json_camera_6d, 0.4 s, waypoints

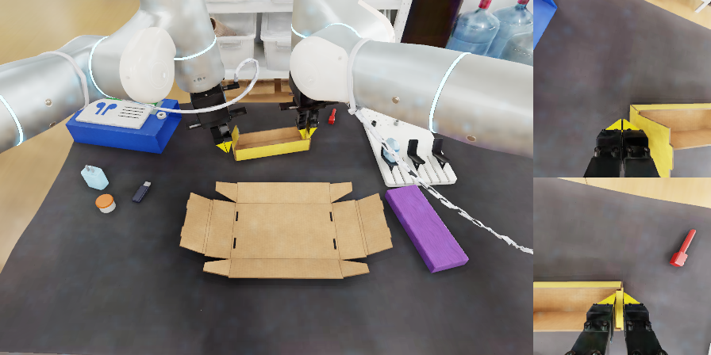R 97 -109 853, -1 66 75, 98 -16 15, 9. L -97 -73 823, 16 63 76, 96 -27 2, 0. Camera 595, -1 -67 -75
{"right": {"position": [0.097, -0.109, 0.853], "rotation": [-0.220, -0.731, 0.646, 0.975, -0.161, 0.150], "gripper": 0.009}, "left": {"position": [-0.097, -0.073, 0.823], "rotation": [-0.218, -0.724, 0.654, 0.962, -0.271, 0.021], "gripper": 0.000}}

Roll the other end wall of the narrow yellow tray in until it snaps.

{"right": {"position": [0.091, -0.101, 0.853], "rotation": [-0.230, -0.722, 0.652, 0.973, -0.167, 0.159], "gripper": 0.000}, "left": {"position": [-0.100, -0.077, 0.817], "rotation": [-0.224, -0.722, 0.654, 0.878, -0.441, -0.187], "gripper": 0.000}}
